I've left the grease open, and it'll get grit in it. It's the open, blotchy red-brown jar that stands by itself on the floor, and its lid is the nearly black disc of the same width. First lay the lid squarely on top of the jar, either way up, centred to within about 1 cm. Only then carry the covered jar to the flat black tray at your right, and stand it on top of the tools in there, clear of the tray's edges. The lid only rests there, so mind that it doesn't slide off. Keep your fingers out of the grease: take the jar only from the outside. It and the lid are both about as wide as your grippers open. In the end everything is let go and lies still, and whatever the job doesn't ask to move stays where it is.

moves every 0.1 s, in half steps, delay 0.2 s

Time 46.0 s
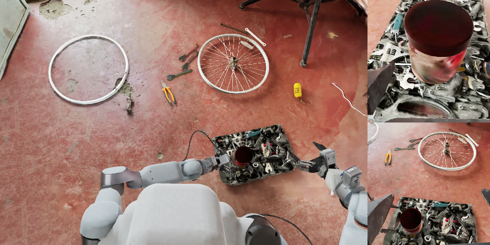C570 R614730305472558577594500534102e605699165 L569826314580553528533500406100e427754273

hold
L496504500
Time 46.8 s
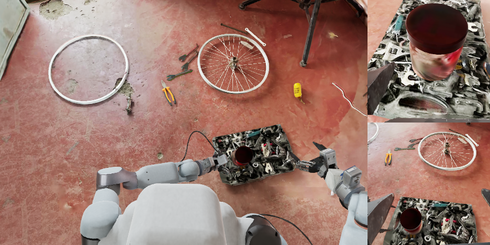C570 R614730305472558577594500534102e605699165 L568825313580553528533500406100e425754272

L498504500
L496504500
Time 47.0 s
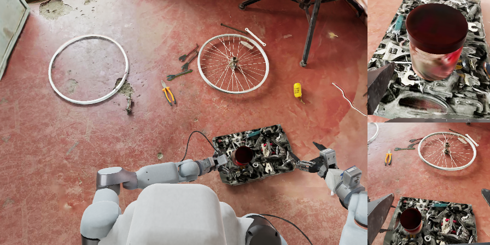C570 R614730305472558577594500534102e605699165 L568825313580553528533500406100e425754272

L498504500
L498504498
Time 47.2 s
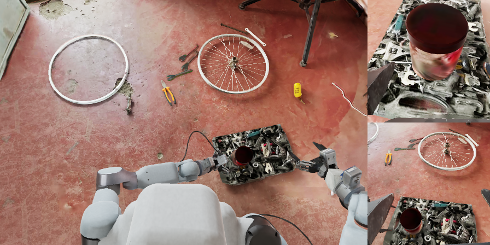C570 R614730305472558577594500534102e605699165 L568825313580553528533500406100e425754272

L498504498
L498504500
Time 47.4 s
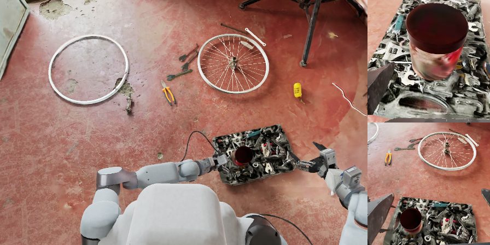C570 R614730305472558577594500534102e605699165 L568825313580553528533500406100e425754272

L498502500
done
